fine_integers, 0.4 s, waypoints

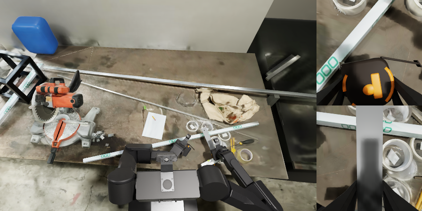R 267 -349 103, 51 17 -85, 34 -94 1, 38. L 303 -146 84, 36 -32 -88, -64 -76 2, 65. Camera -134 36 1385, 52 -1 -86, -3 -100 -1
26656,-34861,10324,-28989,-5059,-8387,3820,30263,-14562,8436,27030,-9816,6835,6537

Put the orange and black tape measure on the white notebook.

27011,-30515,9975,-27409,-10104,-7062,0,40469,220,10111,25046,-12769,6896,2476
